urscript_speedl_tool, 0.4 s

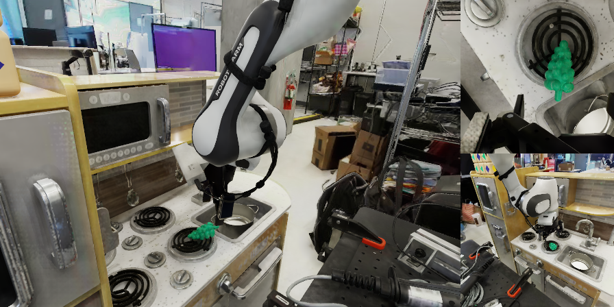R -30 391 584, -13 99 10, -41 -15 90, 84. Camera 559, 2 36 93, 100 -5 0

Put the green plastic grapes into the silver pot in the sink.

speedl(in_tool([-0.001, 0.000, 0.009, -0.01, 0.00, 0.05]), a=5)
rq_move(0)
